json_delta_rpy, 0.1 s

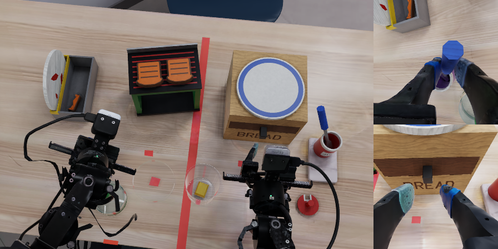R 306 -140 122, 91 2 -42, 2 -100 0, 29. L 274 203 109, 57 20 -79, -12 -94 -33, 14. Camera 54 -10 899, 34 4 -94, 12 -99 0

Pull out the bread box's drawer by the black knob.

{"right": {"position": {"x": 0.3, "y": -0.5, "z": -1.6}, "rotation": {"roll": 0.0, "pitch": -0.2, "yaw": 0.0}, "grip": 0.32}, "left": {"position": {"x": -2.0, "y": 1.5, "z": 9.8}, "rotation": {"roll": -1.7, "pitch": -1.5, "yaw": 0.3}, "grip": 0.00}}
